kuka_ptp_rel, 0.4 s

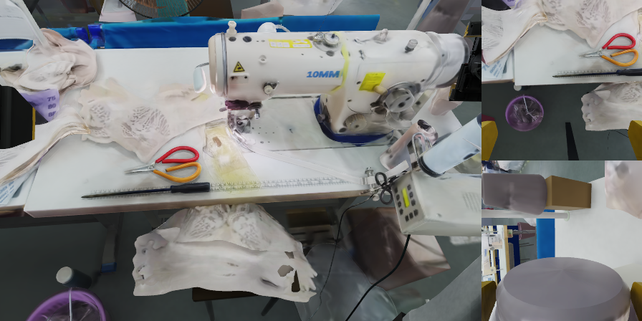R joints -34 117 99 -14 -11 71, 509 -534 203, 79 -30 -53, -55 0 -83, 94. L joints 12 77 98 -83 7 12, 278 267 307, 49 -2 -87, -3 -100 1, 94. Camera 53 2 554, 55 -9 -83, -9 -99 4

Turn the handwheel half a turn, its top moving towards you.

R: PTP_REL {A1 -0.37, A2 -1.49, A3 -0.91, A4 -0.85, A5 -0.14, A6 -0.48}
R: GRIP(94.0)
L: GRIP(94.0)
